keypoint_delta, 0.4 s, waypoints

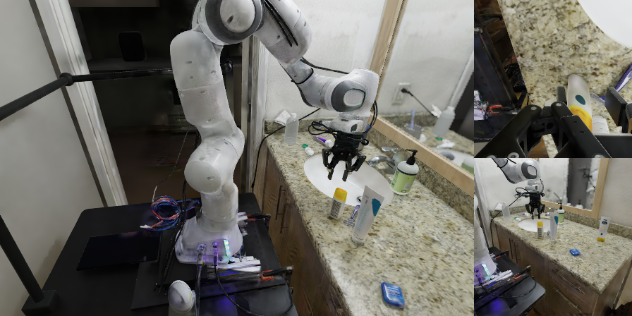R 343 498 699, -12 97 -19, 99 10 -10, 46. Camera 625, 0 52 86, 100 0 0

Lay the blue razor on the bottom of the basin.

R583556472501505521490492460
